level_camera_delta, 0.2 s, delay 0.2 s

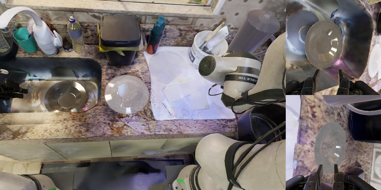R 537 683 449, 78 59 22, 57 -81 14, 26. L -448 787 393, 67 71 22, 68 -71 21, 40. Camera 844, 10 88 47, 99 -11 0

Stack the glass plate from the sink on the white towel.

R514580516501502488499 L496570524501501496499
